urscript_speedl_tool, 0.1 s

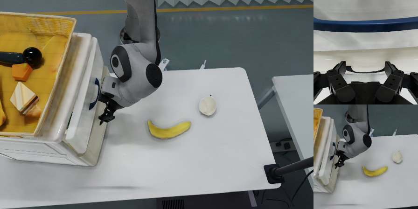R -211 737 374, -63 77 5, 9 1 100, 73. Camera 865, 0 88 47, 100 -1 0

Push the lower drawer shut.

speedl(in_tool([-0.069, 0.000, -0.204, 0.01, 0.04, -0.04]), a=5)
rq_move(0)
